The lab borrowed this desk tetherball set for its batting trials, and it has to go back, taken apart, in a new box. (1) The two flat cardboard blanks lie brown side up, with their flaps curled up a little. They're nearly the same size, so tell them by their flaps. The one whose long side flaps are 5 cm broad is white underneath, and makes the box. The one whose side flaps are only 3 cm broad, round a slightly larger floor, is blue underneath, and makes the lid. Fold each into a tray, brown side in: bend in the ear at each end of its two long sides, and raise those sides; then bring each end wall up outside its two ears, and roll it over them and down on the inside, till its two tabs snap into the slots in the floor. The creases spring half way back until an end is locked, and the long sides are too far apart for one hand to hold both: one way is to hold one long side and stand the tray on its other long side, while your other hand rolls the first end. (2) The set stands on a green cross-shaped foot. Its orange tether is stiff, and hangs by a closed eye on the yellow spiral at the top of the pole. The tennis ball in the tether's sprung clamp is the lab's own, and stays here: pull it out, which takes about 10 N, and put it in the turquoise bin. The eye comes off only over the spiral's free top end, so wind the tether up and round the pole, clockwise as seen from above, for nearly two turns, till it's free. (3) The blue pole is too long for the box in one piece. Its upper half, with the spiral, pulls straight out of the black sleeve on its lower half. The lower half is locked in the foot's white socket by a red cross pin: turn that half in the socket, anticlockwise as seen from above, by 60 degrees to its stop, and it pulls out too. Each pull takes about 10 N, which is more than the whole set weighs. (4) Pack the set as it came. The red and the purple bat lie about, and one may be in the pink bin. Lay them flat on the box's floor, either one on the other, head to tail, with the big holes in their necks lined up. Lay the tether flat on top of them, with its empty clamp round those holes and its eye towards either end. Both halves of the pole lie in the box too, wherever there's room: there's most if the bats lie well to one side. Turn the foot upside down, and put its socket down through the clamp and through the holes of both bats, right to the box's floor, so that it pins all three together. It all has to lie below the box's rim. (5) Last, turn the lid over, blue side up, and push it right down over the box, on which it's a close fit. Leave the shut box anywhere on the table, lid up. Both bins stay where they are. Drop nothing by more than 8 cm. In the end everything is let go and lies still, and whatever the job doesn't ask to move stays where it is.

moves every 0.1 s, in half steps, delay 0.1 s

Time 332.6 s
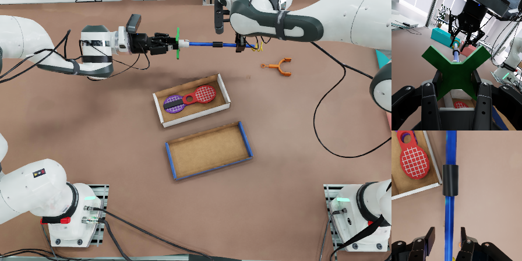C570 R530713411500600499500501600042e604615321 L474709412600503498500454411050e355630338

R502496492 L500502482490500492490
R506494494 L502500482494500494490
R508494496 L504498482496500494490
R506494496 L504498480496502494490
R502496496 L504500482498502494490
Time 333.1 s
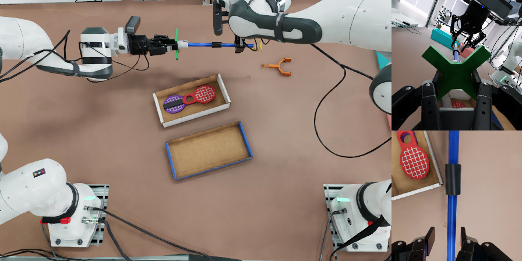C570 R530713410501600500500500600042e603614320 L473710411600501499499451413050e354631338

L502500488
L500498496
hold
R496502502
R496502502
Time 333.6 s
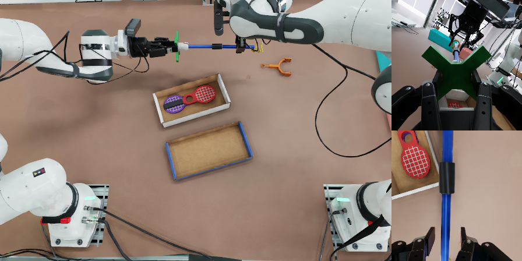C570 R530712410501600500500500600042e604613319 L473709410600498498498449414050e353632338

hold
hold
hold
hold
hold
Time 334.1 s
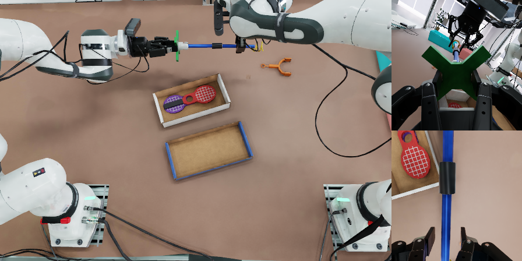C570 R530712410501600500500500600042e604613319 L474709410600498498498450413050e353632338

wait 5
R496502502
hold
hold
hold
hold
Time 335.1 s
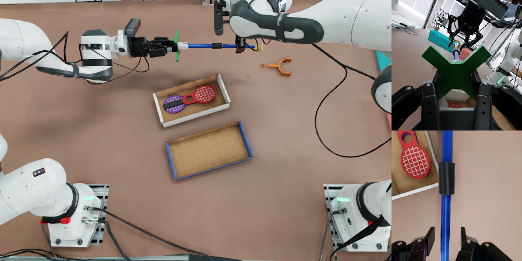C570 R530713410501600500500500600042e604614320 L474709410600498498497450413050e353632338

hold
hold
hold
hold
R500498492498502506460
R498498488498506512460
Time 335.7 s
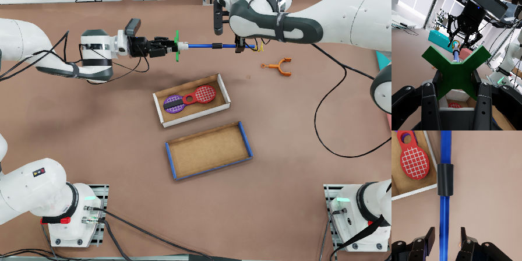C570 R530713410500600500501500600041e604614320 L474709410600498498497450413050e353632338

R502500488500504510460
R508500488500502506476
R512498486500500502486
R512496486500500500486
R524498486500500498486 L494502502500498502490
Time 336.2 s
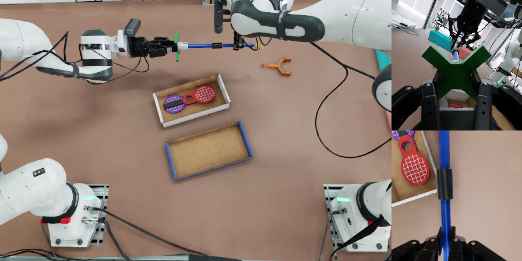C570 R528713410496600499503501600014e604614320 L473709410600498498498450413050e353632338

R538500489500500494490 L488502506
R548500489500500492490 L478504510
R560502491498500490490 L470504512
R562502491498500490490 L468504514
R562502491498500490490 L464504513
R564502491498500490490 L462504513
R568502491498500490490 L460504513
R570502491498500490490 L458504513
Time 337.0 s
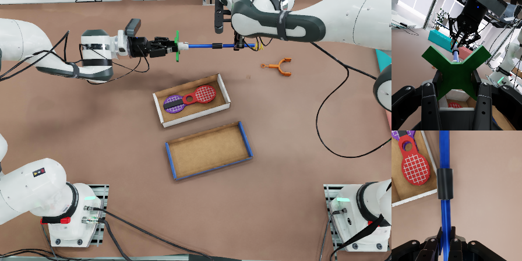C570 R528713410495600499503501600014e605614320 L474709410600498498497450413050e353632338

R572502491498500490490 L456504513
R574502491498500490490 L454504513
R576502491498500490490 L452504513
R578502491498500488490 L450504513
R580504491498498488490 L448502513
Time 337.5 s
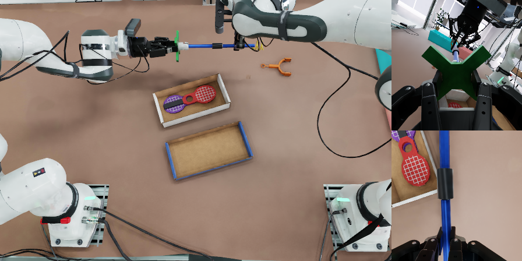C570 R528713410494600499504501600014e606613320 L474709410600498498497450413050e353632338

R584502489498498492490 L440500509
R584500489500498494490 L434498505
R582498487500498496490 L432496501500500502490
R566496485 L440494497
R542492481 L456494489
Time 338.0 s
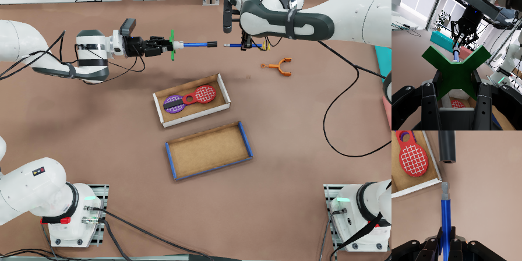C570 R536714411495600499504501600014e608611319 L468710412600497500499450413050e351632338

R524492480 L472494486
R520492482 L476496484498504504490
R522494484 L474496484498504504490
R520494486 L476496484498504504490
R518494488 L478496486500504506490
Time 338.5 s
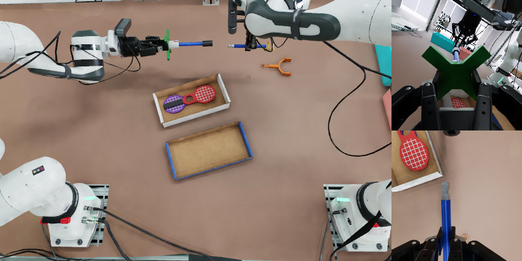C570 R539714410495600499504501600014e610609318 L464709412600496500498450413050e349632337

R516494488 L482496486500504506490
R514492488 L484496486500504506490
R514492488 L486496486498504506490
R514492488 L486496486498504506490
R514492490 L486496488
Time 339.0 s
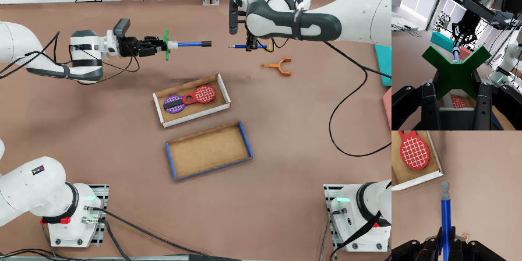C570 R540714409495600499504501600014e610608317 L463709411600497500498451413050e348631336

R510494494 L488496492
R506498496 L494498496
hold
R498504502
R496504502 L504502502
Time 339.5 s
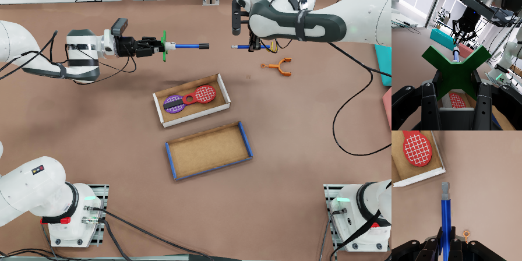C570 R542713408496600500503500600014e611606315 L461709410600500498498450414050e348628335

R496502504 L504502504
R496502504 L502500504
R496502504 L502500504
R496502504 L502500504
R496502504 L502500504
R496502504 L502500504
R496502504 L502500504
R496502504 L502500504
R496502504 L502500504
R496502504 L502500504
R496502504 L502500504
R496502504 L502500504
L502500504
L502500504
L502500504
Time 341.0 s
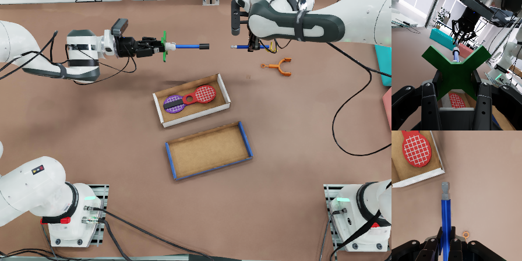C570 R542713408496600500503500600014e611607316 L461709410600499498498449414050e348629335

hold
hold
hold
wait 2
R486502472500496498490
R473508446500492498490
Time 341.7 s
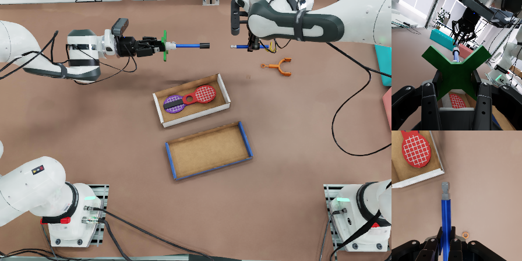C570 R541713408496600500503500600014e611607316 L462709410600499498498449414050e348629335

R459512423500488498490
R469510428500490498490
R473508424502490498490
R477504422504492496490
R475504414504490496490
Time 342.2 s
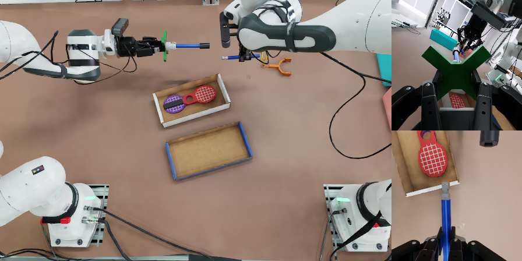C570 R532716398496600498495502600014e608607314 L462709410600499498498449414050e348629335

R483500426504492496490
R481504426506492496490
R477508428506492496490
R471512424508492494490
R481510438508494494490
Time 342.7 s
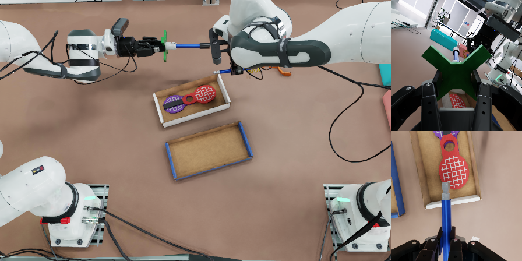C570 R524719385496600496488504599014e606605310 L462709410600499498498449414050e348629335

R475516446508494494490
R471522454510494494490
R461530455510494494490
R466530466510494494490
R456540473508496496490 L524500498
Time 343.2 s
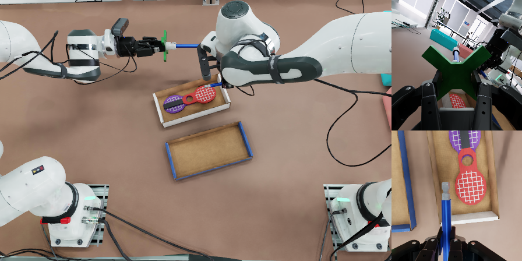C570 R515722374498600496483503598014e603606308 L462709410600499498498449414050e349629335

R448548483508496496490 L550500499
R436556489508496496490 L572502499500500498490
R444546497508498496490 L566506505
R440552499506498496490 L574508513
R438556501506498498490 L580508519500492498490
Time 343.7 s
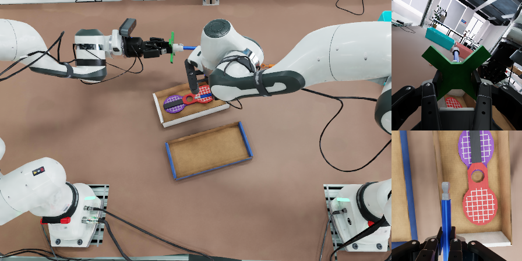C570 R505731367499600496480503598014e596611310 L470708407600499495495450414050e352630337

R438556503508498498490 L582506521500490498490
R450558505508498498490 L592504519500490496490
R464558507508500498490 L598506517500492496490
R478550512508500498490 L590506517500492496490
R490546516508500498490 L592508519500490496490
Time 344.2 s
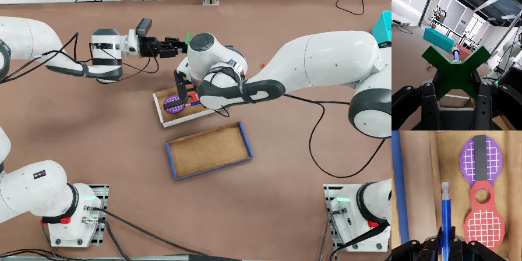C570 R496741365499600496478504597014e589619314 L485708407600498495494449414050e358634341

R496540518508502498490 L588508521500490498490
R498534516508502498490 L584508521502490498490
R498522516510502498490 L560508519502492498490
R498518514510500498490 L552508519502492498490
R498516512510500498490 L544508519500490498490
